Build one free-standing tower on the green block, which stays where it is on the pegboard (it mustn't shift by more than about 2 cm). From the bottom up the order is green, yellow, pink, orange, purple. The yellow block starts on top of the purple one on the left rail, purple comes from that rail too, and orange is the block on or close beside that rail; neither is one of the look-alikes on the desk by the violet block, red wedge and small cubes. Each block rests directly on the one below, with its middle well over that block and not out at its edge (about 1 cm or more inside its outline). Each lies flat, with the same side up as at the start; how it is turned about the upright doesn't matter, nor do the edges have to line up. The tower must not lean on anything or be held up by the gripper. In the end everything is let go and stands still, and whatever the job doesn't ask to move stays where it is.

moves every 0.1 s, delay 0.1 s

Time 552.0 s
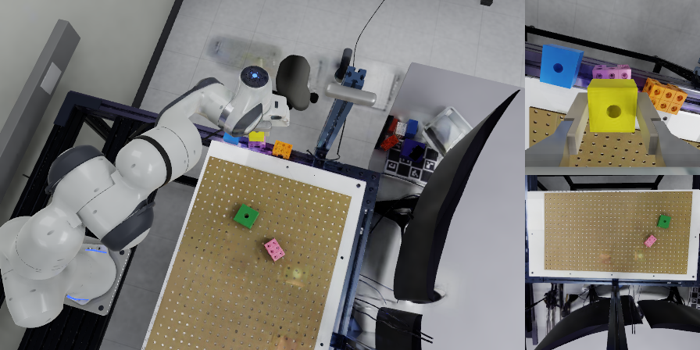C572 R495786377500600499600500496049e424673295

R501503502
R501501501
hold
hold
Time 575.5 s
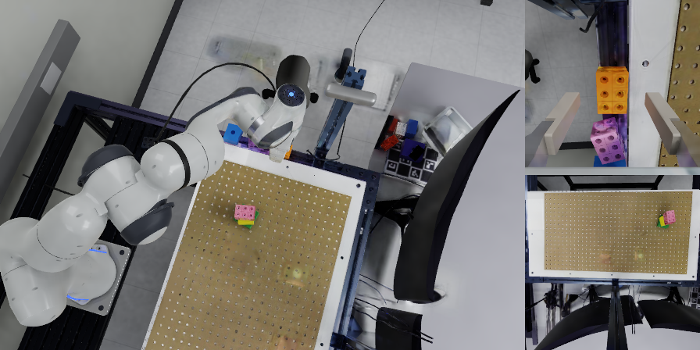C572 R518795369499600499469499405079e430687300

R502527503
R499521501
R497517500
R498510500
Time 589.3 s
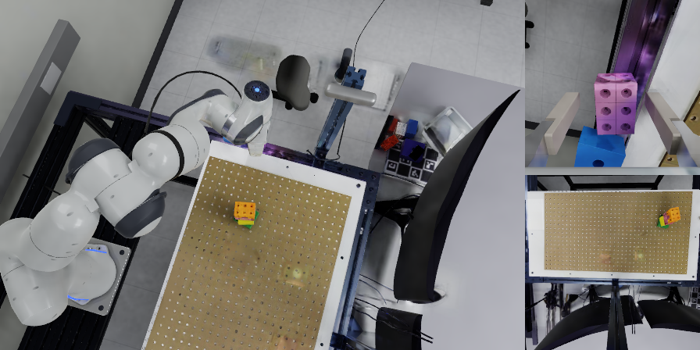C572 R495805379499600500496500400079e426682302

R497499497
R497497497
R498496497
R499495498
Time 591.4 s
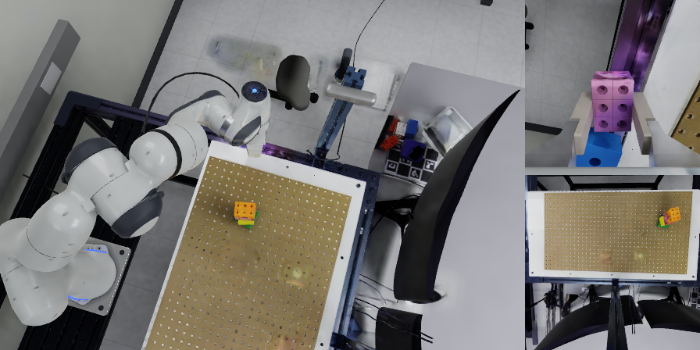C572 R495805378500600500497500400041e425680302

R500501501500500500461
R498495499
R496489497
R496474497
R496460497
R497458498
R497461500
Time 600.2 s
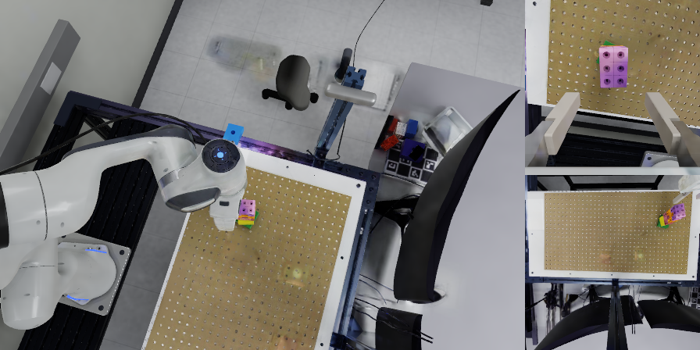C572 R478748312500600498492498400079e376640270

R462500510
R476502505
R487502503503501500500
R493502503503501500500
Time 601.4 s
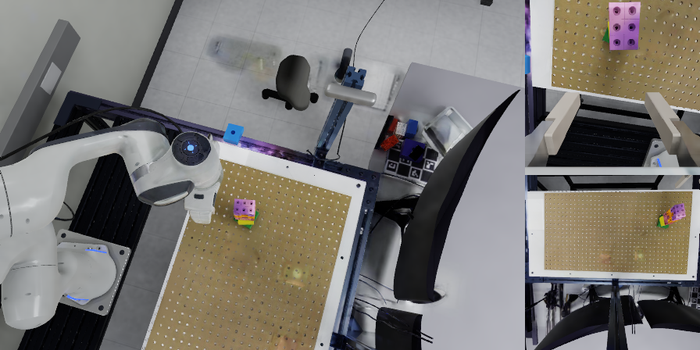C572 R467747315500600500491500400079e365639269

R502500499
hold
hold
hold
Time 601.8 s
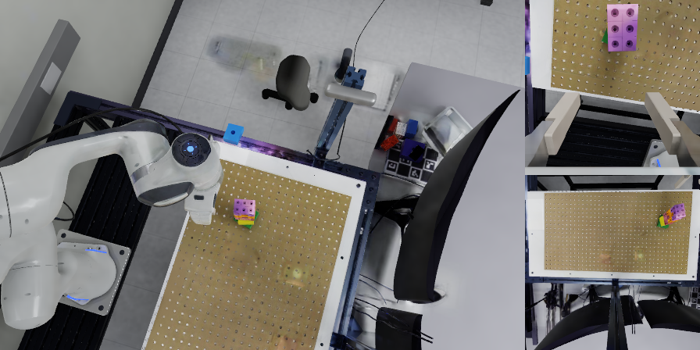C572 R467747315500600500491500400079e365639269

hold
hold
hold
hold
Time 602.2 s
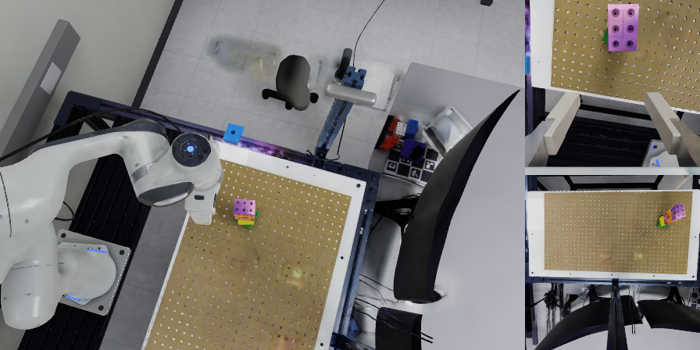C572 R467747315500600500492500400079e365639269

hold
hold
hold
hold
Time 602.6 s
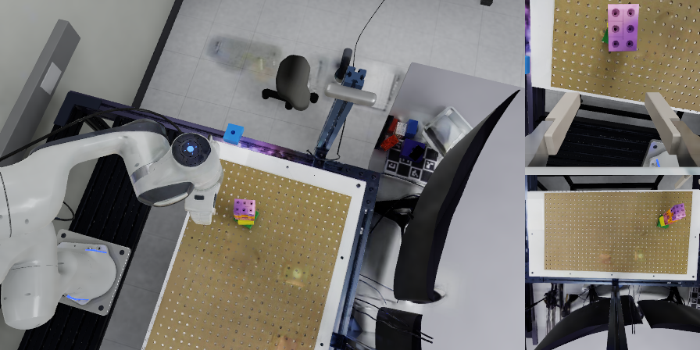C572 R467747315500600500492500400079e365639269

hold
hold
hold
hold
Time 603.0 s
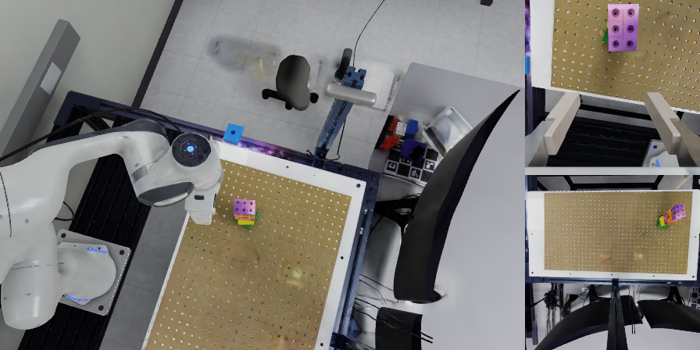C572 R467747315500600500492500400079e365639269

done
